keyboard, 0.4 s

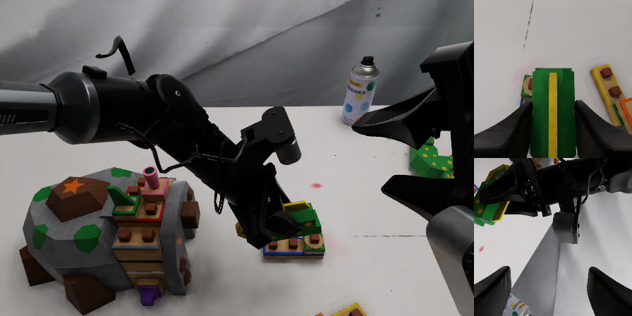R 117 184 194, -47 50 73, -47 -84 27, 61. L 50 349 258, 65 76 -5, 7 -13 -99, 31. Camera 471, -3 68 73, 100 5 0

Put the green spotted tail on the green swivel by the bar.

L> a6 f26 w8 i3 e3 j4 x11
